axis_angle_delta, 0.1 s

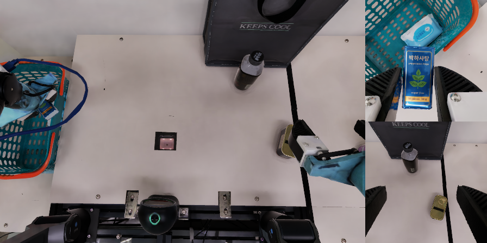R 209 -287 465, 76 0 -65, 1 -100 2, 94. L 317 372 275, 22 26 -94, 75 -66 -1, 40. Camera 111 -27 840, 28 1 -96, 1 -100 -1

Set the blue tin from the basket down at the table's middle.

left position: -1.1 -7.4 0.1; rotation: 0.03 -0.02 -1.00 12.5; gripper: 0.0
